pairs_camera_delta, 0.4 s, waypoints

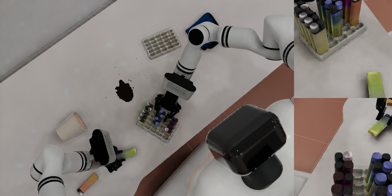R 51 59 1207, -33 73 60, -86 -50 13, 26. L -89 192 1166, 50 6 86, 31 92 -25, 22. Camera 1203, 0 -26 -97

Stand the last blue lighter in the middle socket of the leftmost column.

R: position x=+0 y=+0 z=+0 grip=+1 | L: position x=+11 y=-18 z=-40 rotation rx=-7.9 ry=-0.9 rz=-22.5 grip=-22
